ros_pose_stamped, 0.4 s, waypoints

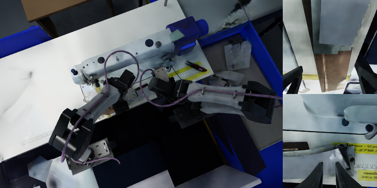R 182 -162 58, 48 3 -88, 6 -100 0, 17. L 182 68 37, -1 15 -99, -100 -7 0, 81. Camera 16 5 945, 17 -7 -98, -38 -92 0
right_pose: {position: {x: 0.1825, y: -0.1621, z: 0.0576}, orientation: {x: -0.968, y: -0.029, z: -0.247, w: 0.008}}
right_gripper: {position: 0.0174}
left_pose: {position: {x: 0.1817, y: 0.0676, z: 0.0372}, orientation: {x: -0.728, y: 0.681, z: 0.057, w: 0.051}}
left_gripper: {position: 0.0812}

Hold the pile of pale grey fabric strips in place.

right_pose: {position: {x: 0.1835, y: -0.1630, z: 0.0585}, orientation: {x: -0.967, y: -0.029, z: -0.253, w: 0.006}}
right_gripper: {position: 0.0159}
left_pose: {position: {x: 0.1793, y: 0.0718, z: 0.0379}, orientation: {x: -0.727, y: 0.681, z: 0.067, w: 0.053}}
left_gripper: {position: 0.0801}
